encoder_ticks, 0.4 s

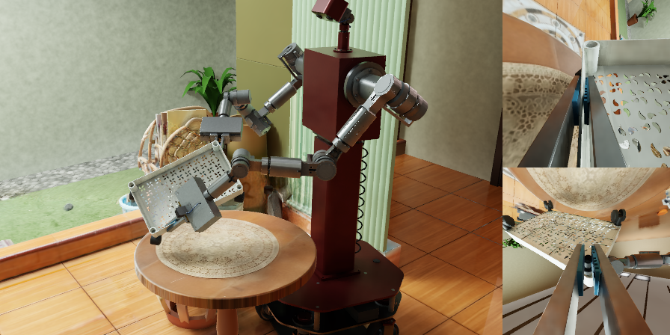R joints 140 -84 40 91 53 -52 -7, 463 4 265, 38 82 -42, -91 43 1, 8. L joints -125 -101 109 -58 -10 46 -48, 668 174 101, 64 -37 -68, 24 -74 63, 4. Camera 950 1678 847, -32 -88 -34, -94 34 0
3640,1092,2505,3078,2645,1458,1969,8,630,902,3293,1393,1929,2577,1507,4

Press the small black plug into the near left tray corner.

3641,1087,2504,3074,2646,1459,1965,0,628,899,3296,1394,1929,2578,1507,0
